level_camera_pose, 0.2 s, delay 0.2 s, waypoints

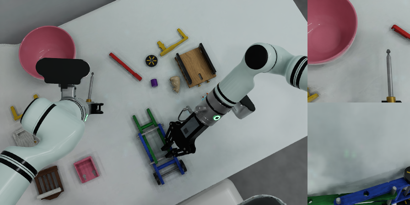R 36 897 95, -56 68 -48, 45 -25 -86, 14. L -159 863 200, 0 95 30, 100 1 -4, 11. Camera 949, 0 97 23, 100 0 0
R509724274444568452545475414014 L460716300500595530600501496011

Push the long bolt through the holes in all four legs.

R509724274444568452544476414013 L460708290507596528595502469000
